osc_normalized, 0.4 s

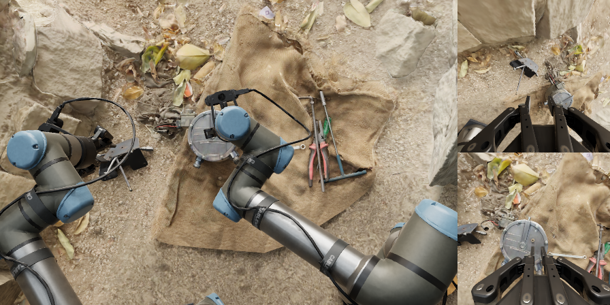R 556 -15 176, 14 0 -99, 0 -100 0, 17. L 556 307 303, 5 -25 -97, 68 -70 21, 42. Camera 352 33 1439, 11 -3 -99, -25 -97 0

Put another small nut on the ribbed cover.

[-0.076, -0.054, 0.065, 0.000, 0.000, 0.000, 0.62, -0.028, -0.004, 0.018, -0.005, -0.039, -0.089, 0.24]
